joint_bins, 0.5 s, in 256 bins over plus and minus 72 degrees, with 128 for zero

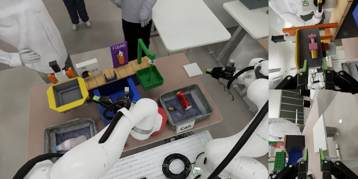R joints -48 32 0 -109 77 97 -59, 569 -674 44, 66 71 -24, -2 -30 -95, 28. L joints -59 15 -4 -113 75 72 -38, 462 125 254, 62 78 0, 0 0 -100, 32. Camera 53 45 988, 48 -15 -86, -29 -96 0

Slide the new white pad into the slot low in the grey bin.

125 136 129 131 131 122 130 80 128 128 128 128 128 128 128 94
